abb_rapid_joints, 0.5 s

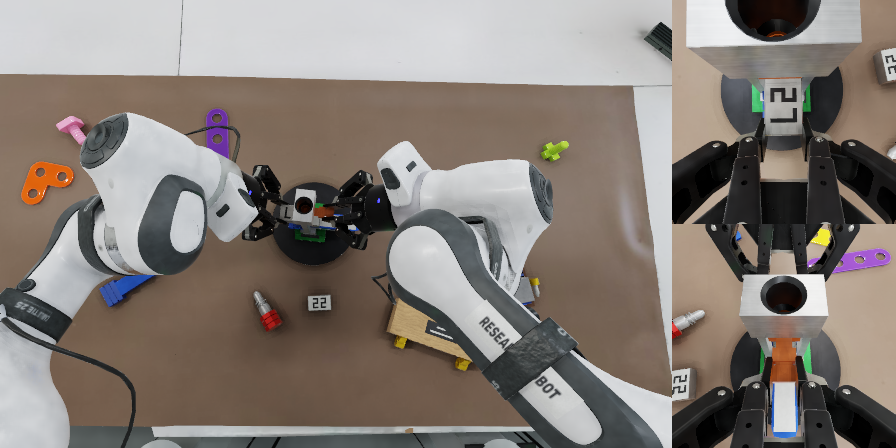R joints 16 16 12 -108 51 138 -90, 575 7 163, 7 67 -74, 99 -11 -1, 21. L joints -37 18 14 -104 -34 122 96, 584 104 119, -5 -41 -91, -99 13 -1, 33. Camera 459 9 765, 16 -2 -99, 0 -100 2
T_ROB_R: MoveAbsJ [16.0,15.7,11.9,-108.2,50.6,138.2,-90.0], vmax, fine, tool0;
T_ROB_R: g_MoveTo 20.9;
T_ROB_L: MoveAbsJ [-36.8,18.1,14.0,-103.9,-34.0,122.0,95.7], vmax, fine, tool0;
T_ROB_L: g_MoveTo 33.0;

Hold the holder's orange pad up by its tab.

T_ROB_R: g_MoveTo 0.2;
T_ROB_L: MoveAbsJ [-36.9,18.4,13.9,-103.8,-34.4,122.1,95.8], vmax, fine, tool0;
T_ROB_L: g_MoveTo 0.3;
